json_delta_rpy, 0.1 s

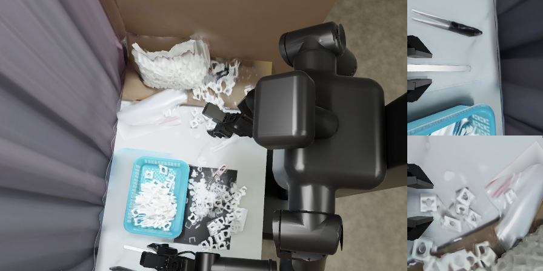R 233 -137 38, 48 -16 -86, -32 -95 0, 42. L 417 360 17, 68 -7 -73, -10 -99 0, 32. Camera 232 228 1366, 3 -24 -97, -99 -10 0

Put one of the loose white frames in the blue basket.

{"right": {"position": {"x": 0.6, "y": 0.2, "z": 0.2}, "grip": 0.41}, "left": {"position": {"x": 1.0, "y": -1.8, "z": 0.5}, "grip": 0.32}}
